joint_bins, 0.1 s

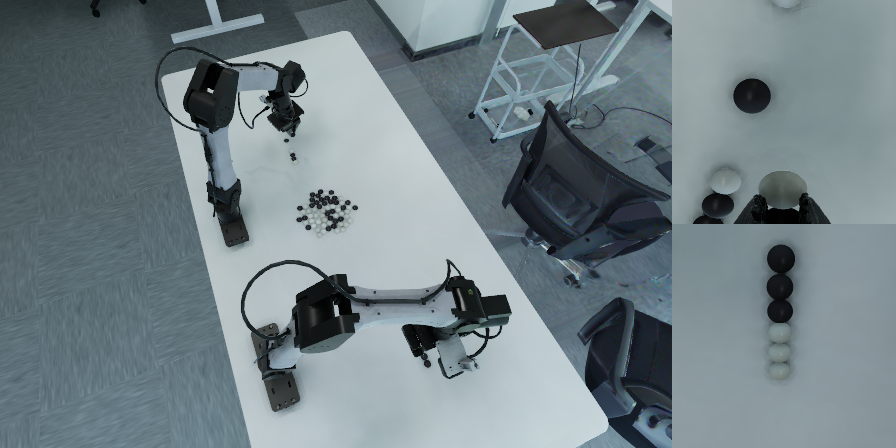R joints -14 113 96 -74 0 75, 359 -322 123, -1 0 -100, -100 0 1, 93. L joints 39 102 68 -48 0 -70, 270 448 64, 11 9 -99, 94 30 13, 15. Camera 88 -423 994, 18 46 -87, 93 -37 0

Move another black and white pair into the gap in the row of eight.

128 128 128 128 128 128 255 130 130 130 127 127 134 32
